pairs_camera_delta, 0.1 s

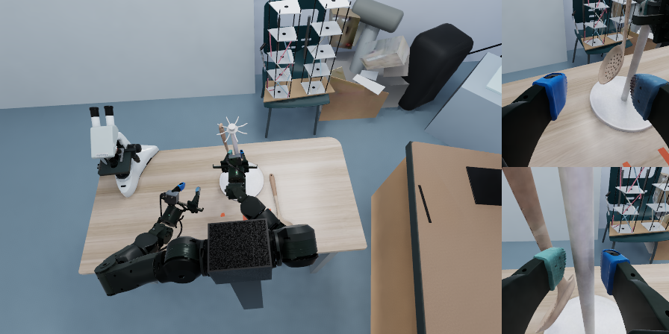R -58 -56 1121, 2 -77 64, 100 0 -3, 33. L -222 77 1052, 34 -73 59, 94 26 -22, 54. Camera 1219, -2 -49 -87

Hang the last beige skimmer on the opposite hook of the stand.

R: position x=+0 y=+8 z=-4 rotation rx=+0.0 ry=+0.2 rz=+0.0 grip=+11 | L: position x=+1 y=+2 z=+1 rotation rx=-0.3 ry=+0.1 rz=+0.0 grip=+1
